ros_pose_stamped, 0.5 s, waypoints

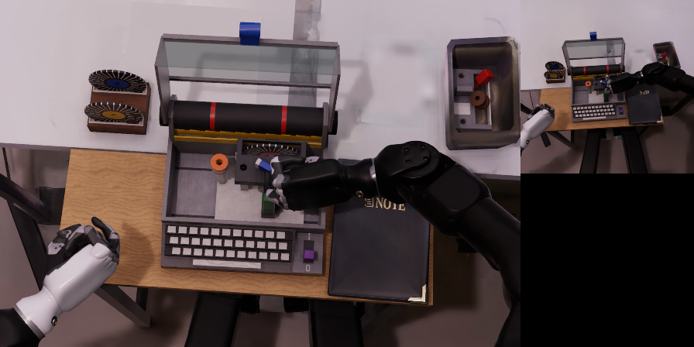R 506 -59 116, 46 45 -77, -58 80 12, 23, tips -28 93 160, -33 139 175, -34 100 113, -51 109 108, -69 116 101. L 416 211 158, 90 26 -36, 28 -96 0, 18, tips -11 113 151, -9 160 146, 8 124 97, 22 122 94, 44 125 93. Camera 157 -28 1267, 28 -1 -96, -2 -100 0
right_pose: {position: {x: 0.5057, y: -0.0587, z: 0.1158}, orientation: {x: -0.272, y: 0.900, z: 0.156, w: 0.303}}
right_gripper: {position: 0.0232}
right_thumb: {thumb_x: -0.0282, thumb_y: 0.0928, thumb_z: 0.1600}
right_index: {index_x: -0.0328, index_y: 0.1385, index_z: 0.1749}
right_middle: {middle_x: -0.0345, middle_y: 0.0997, middle_z: 0.1129}
right_ring: {ring_x: -0.0507, ring_y: 0.1085, ring_z: 0.1080}
right_little: {little_x: -0.0695, little_y: 0.1160, little_z: 0.1009}
left_pose: {position: {x: 0.4155, y: 0.2108, z: 0.1579}, orientation: {x: -0.816, y: -0.114, z: -0.561, w: 0.079}}
left_gripper: {position: 0.0177}
left_thumb: {thumb_x: -0.0108, thumb_y: 0.1129, thumb_z: 0.1508}
left_index: {index_x: -0.0090, index_y: 0.1603, index_z: 0.1463}
left_middle: {middle_x: 0.0076, middle_y: 0.1238, middle_z: 0.0970}
left_ring: {ring_x: 0.0225, ring_y: 0.1224, ring_z: 0.0935}
left_little: {little_x: 0.0440, little_y: 0.1250, little_z: 0.0935}

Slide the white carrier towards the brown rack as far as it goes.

right_pose: {position: {x: 0.5191, y: -0.0640, z: 0.1160}, orientation: {x: -0.272, y: 0.900, z: 0.154, w: 0.302}}
right_gripper: {position: 0.0287}
right_thumb: {thumb_x: -0.0281, thumb_y: 0.0935, thumb_z: 0.1597}
right_index: {index_x: -0.0328, index_y: 0.1376, index_z: 0.1746}
right_middle: {middle_x: -0.0344, middle_y: 0.0997, middle_z: 0.1128}
left_pose: {position: {x: 0.4150, y: 0.2102, z: 0.1581}, orientation: {x: -0.816, y: -0.114, z: -0.561, w: 0.080}}
left_gripper: {position: 0.0237}
left_thumb: {thumb_x: -0.0108, thumb_y: 0.1132, thumb_z: 0.1507}
left_index: {index_x: -0.0090, index_y: 0.1598, index_z: 0.1462}
